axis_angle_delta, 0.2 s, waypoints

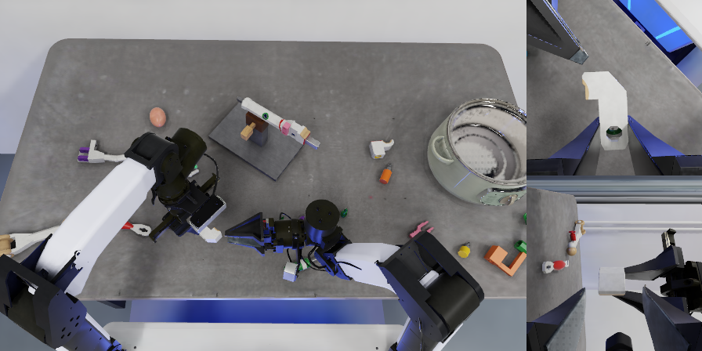R 230 53 159, -6 100 -4, 1 4 100, 43. L 248 119 163, -18 -23 -96, -73 68 -2, 19. Camera -1 4 928, 43 -2 -90, 0 -100 2

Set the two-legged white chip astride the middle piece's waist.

right position: 0.0 2.5 -0.2; rotation: 0.03 -0.17 0.99 0.3; gripper: 4.4
left position: 0.1 0.0 0.0; rotation: 0.26 0.21 -0.94 0.2; gripper: 0.0
